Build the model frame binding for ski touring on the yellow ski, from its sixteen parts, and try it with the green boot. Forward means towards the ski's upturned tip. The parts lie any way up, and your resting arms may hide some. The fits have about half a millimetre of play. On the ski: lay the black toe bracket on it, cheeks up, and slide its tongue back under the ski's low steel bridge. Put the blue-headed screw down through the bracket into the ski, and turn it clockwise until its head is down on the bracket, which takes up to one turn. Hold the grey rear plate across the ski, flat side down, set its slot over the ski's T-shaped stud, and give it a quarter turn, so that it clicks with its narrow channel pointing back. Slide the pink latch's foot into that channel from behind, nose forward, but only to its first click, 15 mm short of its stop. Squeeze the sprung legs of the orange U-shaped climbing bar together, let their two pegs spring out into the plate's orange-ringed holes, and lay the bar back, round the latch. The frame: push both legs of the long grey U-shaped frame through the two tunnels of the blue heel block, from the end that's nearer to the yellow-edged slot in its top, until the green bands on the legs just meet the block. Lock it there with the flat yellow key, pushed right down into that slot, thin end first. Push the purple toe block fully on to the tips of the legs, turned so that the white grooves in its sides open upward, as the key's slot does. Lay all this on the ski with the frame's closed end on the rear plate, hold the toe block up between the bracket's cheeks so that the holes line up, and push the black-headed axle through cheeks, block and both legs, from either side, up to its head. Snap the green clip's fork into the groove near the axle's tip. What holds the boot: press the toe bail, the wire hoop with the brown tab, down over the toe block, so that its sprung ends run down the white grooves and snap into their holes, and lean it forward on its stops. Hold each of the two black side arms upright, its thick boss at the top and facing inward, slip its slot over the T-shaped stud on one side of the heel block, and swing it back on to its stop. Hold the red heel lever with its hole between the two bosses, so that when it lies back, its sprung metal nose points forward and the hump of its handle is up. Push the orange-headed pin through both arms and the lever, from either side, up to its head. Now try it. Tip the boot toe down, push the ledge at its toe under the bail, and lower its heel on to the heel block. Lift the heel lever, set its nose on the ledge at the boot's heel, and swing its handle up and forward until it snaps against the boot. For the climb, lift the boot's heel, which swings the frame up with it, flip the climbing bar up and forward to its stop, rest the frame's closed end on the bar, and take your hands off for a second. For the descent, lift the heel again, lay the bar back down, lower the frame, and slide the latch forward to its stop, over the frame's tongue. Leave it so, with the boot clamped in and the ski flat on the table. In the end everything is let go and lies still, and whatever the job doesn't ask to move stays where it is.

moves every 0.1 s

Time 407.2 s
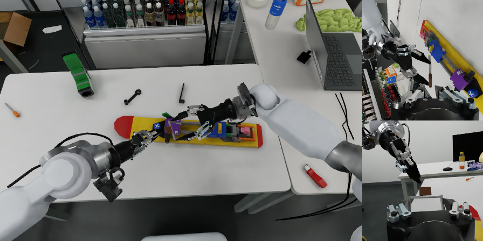C562 R495672333406521472473511596071e613634284 L486663330558552562449583478021e372625229

R499499500
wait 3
L503503503
L506506506
L509510509500499499500
L510511510
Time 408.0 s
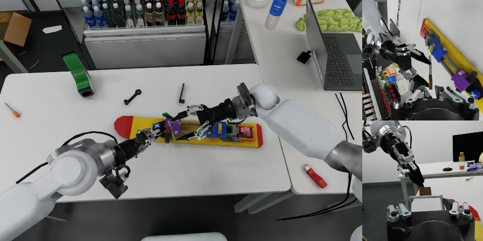C562 R495672334406521472473511596071e613634284 L489666333558552563449583478021e373626233

L507509506
L505506506
L505505507
L506505506
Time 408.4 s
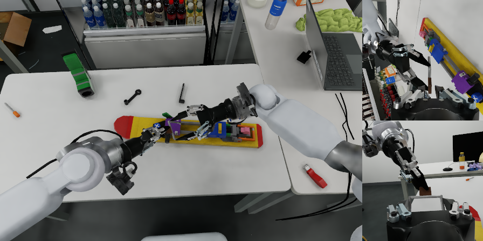C562 R495672333406521472473511596071e613634284 L491668336558552563450583478021e375628237

L505504506
L504504505
L504504505
L503503503
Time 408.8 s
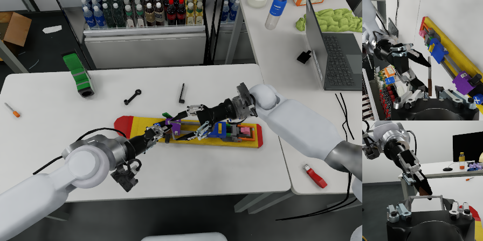C562 R495672333406521472473511596071e613634284 L493670337558552563450583478021e376629240

L502502503
L502501503
L501501502
hold
